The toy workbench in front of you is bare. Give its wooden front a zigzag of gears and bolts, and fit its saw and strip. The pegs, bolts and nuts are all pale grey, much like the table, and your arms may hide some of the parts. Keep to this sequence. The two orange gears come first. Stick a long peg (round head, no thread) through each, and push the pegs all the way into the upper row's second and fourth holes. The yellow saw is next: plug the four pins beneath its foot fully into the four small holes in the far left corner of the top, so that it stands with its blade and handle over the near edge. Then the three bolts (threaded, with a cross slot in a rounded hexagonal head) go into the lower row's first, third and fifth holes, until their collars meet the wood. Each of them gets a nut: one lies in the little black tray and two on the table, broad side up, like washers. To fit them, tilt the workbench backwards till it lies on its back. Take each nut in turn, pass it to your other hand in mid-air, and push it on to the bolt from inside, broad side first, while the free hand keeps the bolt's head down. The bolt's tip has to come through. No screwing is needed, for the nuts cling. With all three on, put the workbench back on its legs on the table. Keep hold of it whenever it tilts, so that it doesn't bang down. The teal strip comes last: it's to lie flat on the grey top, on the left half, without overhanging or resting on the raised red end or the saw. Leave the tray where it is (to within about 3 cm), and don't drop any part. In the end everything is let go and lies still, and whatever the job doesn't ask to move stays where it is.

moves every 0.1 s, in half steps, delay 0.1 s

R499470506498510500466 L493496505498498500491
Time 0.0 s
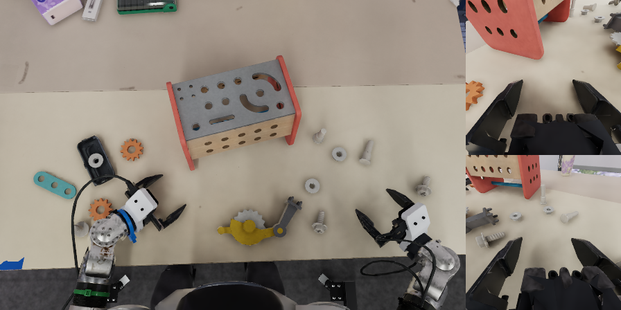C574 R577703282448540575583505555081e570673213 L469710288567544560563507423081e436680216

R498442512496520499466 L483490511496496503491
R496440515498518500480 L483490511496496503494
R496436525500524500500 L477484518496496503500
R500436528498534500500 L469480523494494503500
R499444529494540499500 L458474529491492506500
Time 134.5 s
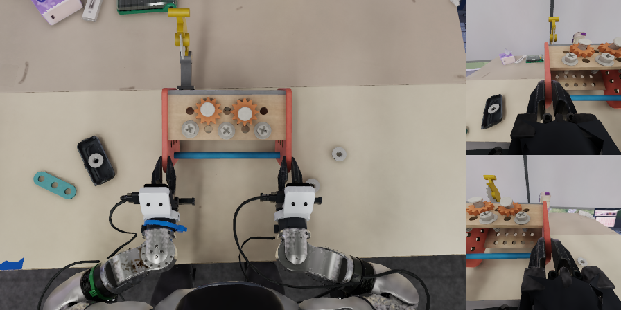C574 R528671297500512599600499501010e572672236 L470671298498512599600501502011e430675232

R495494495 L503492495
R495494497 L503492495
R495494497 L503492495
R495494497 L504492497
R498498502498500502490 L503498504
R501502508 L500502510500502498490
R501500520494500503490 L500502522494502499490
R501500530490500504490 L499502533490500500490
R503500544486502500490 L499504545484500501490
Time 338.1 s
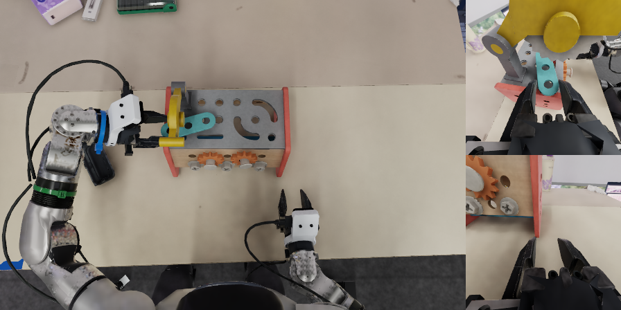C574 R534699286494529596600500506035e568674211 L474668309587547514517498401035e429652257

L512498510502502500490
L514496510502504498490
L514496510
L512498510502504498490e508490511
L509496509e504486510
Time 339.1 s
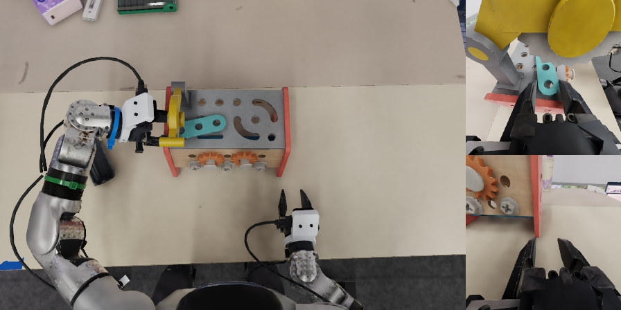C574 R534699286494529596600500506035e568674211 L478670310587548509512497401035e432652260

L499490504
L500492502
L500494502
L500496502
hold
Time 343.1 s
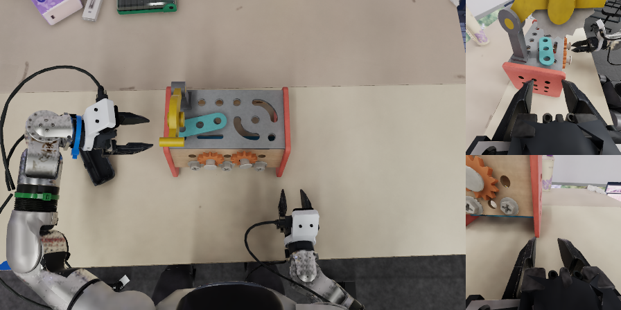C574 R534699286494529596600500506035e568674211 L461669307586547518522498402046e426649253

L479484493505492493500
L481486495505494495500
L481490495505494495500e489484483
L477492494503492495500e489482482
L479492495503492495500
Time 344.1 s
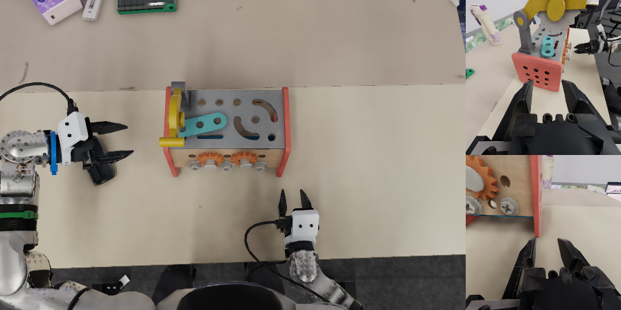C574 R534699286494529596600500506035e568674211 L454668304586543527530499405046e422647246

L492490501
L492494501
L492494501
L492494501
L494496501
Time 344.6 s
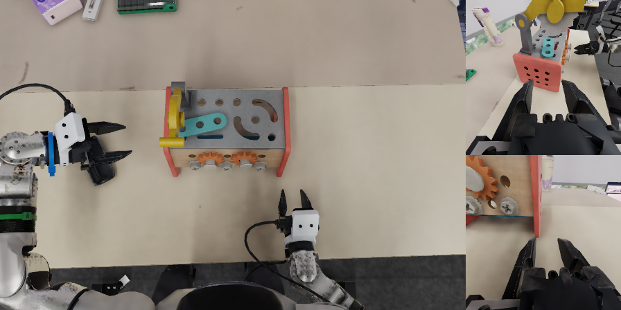C574 R534699286494529596600500506035e568674211 L453667304587541528531500405046e421647245

L496496501
hold
hold
hold
hold
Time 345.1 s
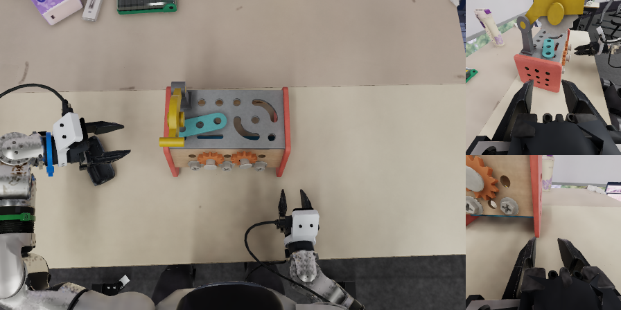C574 R534699286494529596600500506035e568674211 L453667304587541529531500405046e421647245

hold
hold
hold
hold
hold
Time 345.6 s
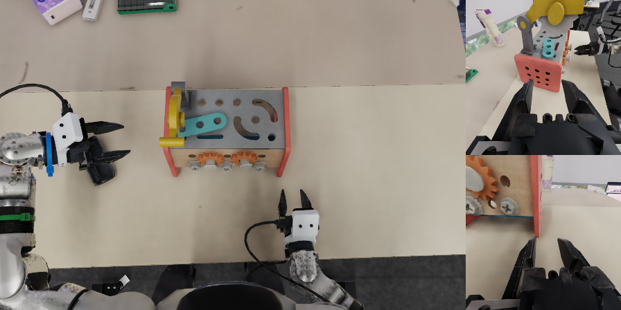C574 R534699286494529596600500506035e568674211 L453667304587541529531500405046e421647245

hold
hold
hold
hold
hold
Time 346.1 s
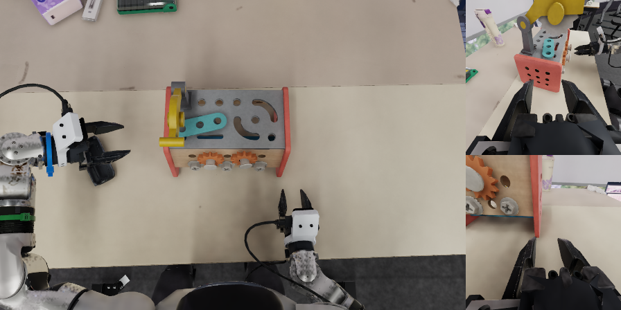C574 R534699286494529596600500506035e568674211 L453667304587541529531500405046e421647245

done
